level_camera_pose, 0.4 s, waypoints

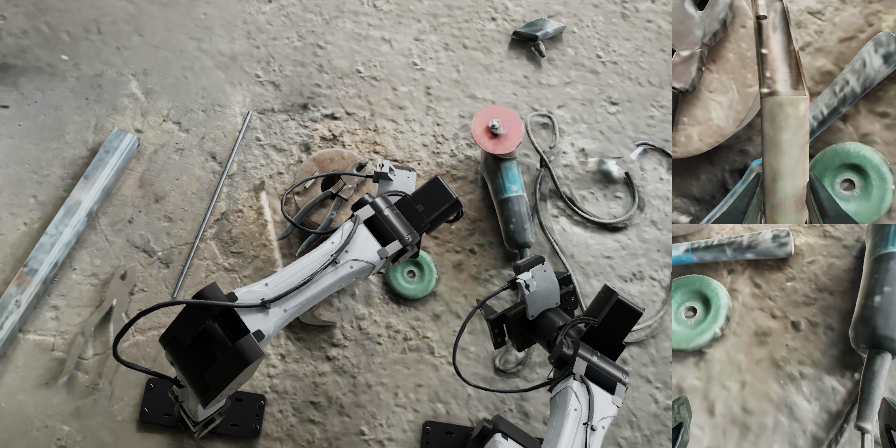R 272 951 161, -33 70 63, 88 0 47, 98. L 76 937 260, 2 94 34, 99 2 -13, 22. Camera 1049, 0 96 27, 100 0 0
R568738290467570563588500547098 L519734315502594534599502487022

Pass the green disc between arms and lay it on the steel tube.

R543752296439554557568501573098 L478732331506593535599500484000
